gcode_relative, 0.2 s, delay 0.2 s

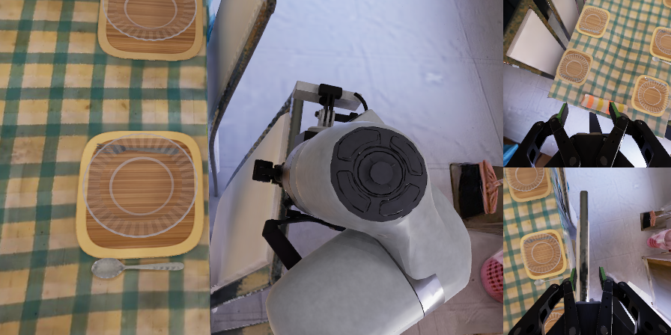R 594 -401 277, 32 -20 -93, -49 -87 2, 51. L 348 446 392, 48 0 -88, 1 -100 1, 87. Camera 427 -166 859, 32 -28 -91, -39 -91 15

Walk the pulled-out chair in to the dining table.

T1 G91 G1 X18.4 Y-10.8 Z0.4 A-1.2 B-2.0 C-0.1 S49.8
